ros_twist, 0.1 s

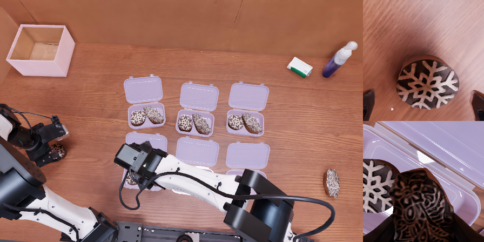R 184 143 52, 14 14 -98, 53 -84 -5, 43. L 242 497 49, 7 -8 -99, -76 -65 0, 85. Camera 44 42 803, 41 2 -91, 8 -100 1

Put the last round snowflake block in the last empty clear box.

right_twist: {linear: {x: -0.003, y: -0.005, z: -0.040}, angular: {x: -0.07, y: 0.03, z: -0.01}}
right_gripper: {position: 0.000}
left_twist: {linear: {x: -0.003, y: 0.000, z: -0.023}, angular: {x: 0.00, y: 0.00, z: 0.00}}
left_gripper: {position: 0.086}
